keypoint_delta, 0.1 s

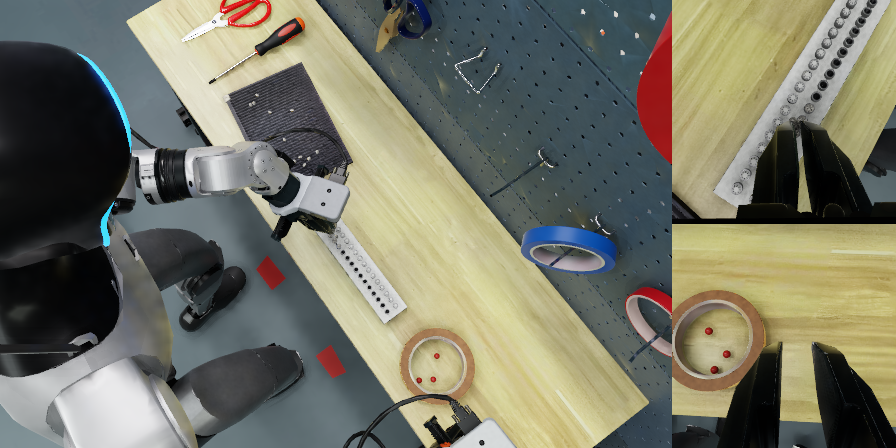R 171 770 -47, 55 71 43, 61 1 -79, 17. L -10 822 232, 55 79 -26, -38 -3 -92, 5. Camera 873, 0 96 28, 100 0 0

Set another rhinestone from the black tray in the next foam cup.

R500500500503500497497500504 L509514478516484494515482484
